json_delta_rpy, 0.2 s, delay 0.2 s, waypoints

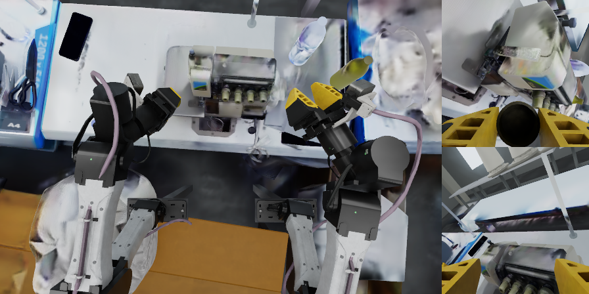R 303 -172 687, 88 45 -14, 34 -82 -46, 57. L 315 119 570, 58 -46 -67, 42 -54 73, 29. Camera 161 -9 1166, 7 1 -100, 0 -100 -1

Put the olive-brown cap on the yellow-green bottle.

{"right": {"position": {"x": -8.7, "y": 14.3, "z": 10.9}, "rotation": {"roll": 4.6, "pitch": -2.5, "yaw": 4.2}}, "left": {"position": {"x": -11.9, "y": -27.0, "z": 27.9}, "rotation": {"roll": -9.6, "pitch": 3.6, "yaw": -1.2}, "grip": 0.00}}
